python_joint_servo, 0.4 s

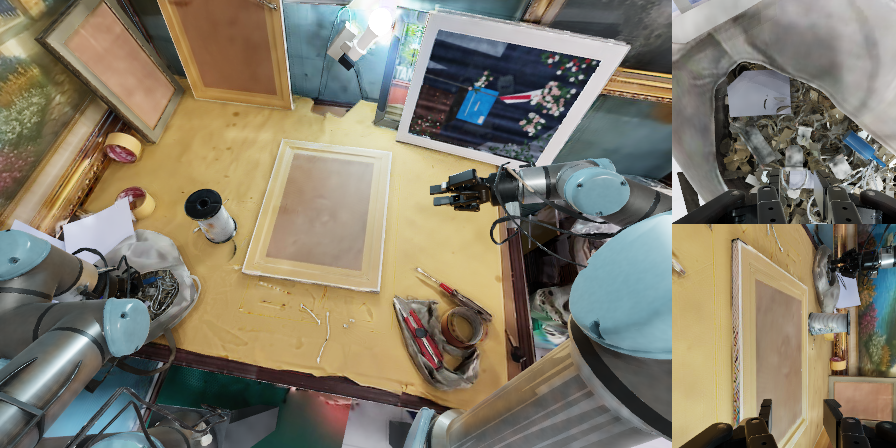R joints 64 -65 102 -87 -34 -46, 579 -189 150, 4 91 -42, 2 42 91, 45. L joints 100 -103 145 -132 -90 125, 266 481 64, 0 0 -100, 90 -43 0, 32. Camera 153 6 776, 46 5 -89, 11 -99 0
right.servo_j([1.112, -1.133, 1.783, -1.512, -0.591, -0.799])
right.gripper.move(0.045)
left.servo_j([1.738, -1.804, 2.539, -2.308, -1.573, 2.185])
left.gripper.move(0.032)

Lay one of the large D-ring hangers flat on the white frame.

right.servo_j([1.113, -1.133, 1.784, -1.516, -0.590, -0.798])
left.servo_j([1.740, -1.794, 2.542, -2.311, -1.573, 2.198])
